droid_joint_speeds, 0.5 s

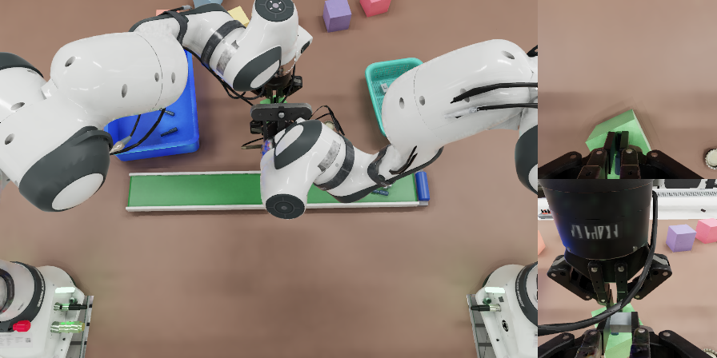R joints 42 32 23 -116 -100 121 138, 424 -9 106, 84 2 -54, 3 -100 0, 23. L joints -59 42 11 -91 -6 135 -48, 476 2 71, 6 1 -100, 3 -100 0, 8. Camera -86 0 1038, 34 2 -94, 0 -100 -2

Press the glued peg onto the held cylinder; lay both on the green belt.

[0.00, 0.00, 0.00, -0.01, 0.00, 0.00, 0.00, 1.00, 0.00, 0.00, 0.00, 0.00, 0.00, 0.00, 0.00, 1.00]
